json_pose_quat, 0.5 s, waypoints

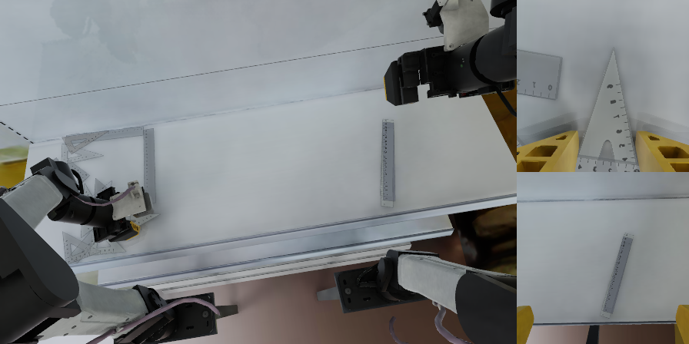R 271 -283 309, 47 -2 -88, -1 -100 1, 94. L 226 299 13, 5 -31 -95, -98 -19 1, 37. Camera 0 -2 711, 39 -1 -92, -15 -99 -6
{"right": {"position": [0.271, -0.283, 0.309], "rotation": [0.007, 0.971, -0.004, 0.240], "gripper": 0.094}, "left": {"position": [0.226, 0.299, 0.013], "rotation": [0.104, 0.761, -0.629, 0.120], "gripper": 0.037}}

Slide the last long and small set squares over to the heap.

{"left": {"position": [0.219, 0.313, 0.026], "rotation": [0.084, 0.761, -0.637, 0.087]}}
